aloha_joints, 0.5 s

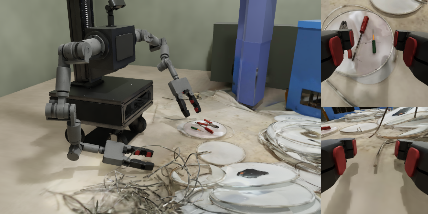R joints 97 -66 -30 38 -86 -81 -7, 358 -241 44, 88 40 -26, 38 -92 -12, 106. L joints -93 -19 162 -123 22 36 -76, 467 360 146, 55 -28 -79, -49 -87 -3, 106. Camera 941 -1677 952, -32 88 -34, 94 34 0
[-1.625, -0.334, 2.834, -2.154, 0.384, 0.624, -1.329, 1.00, 1.702, -1.149, -0.516, 0.670, -1.494, -1.406, -0.119, 1.00]

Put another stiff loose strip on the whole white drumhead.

[-1.653, -0.342, 2.885, -2.156, 0.431, 0.646, -1.368, 1.00, 1.702, -1.022, -0.481, 0.828, -1.499, -1.404, -0.095, 1.00]
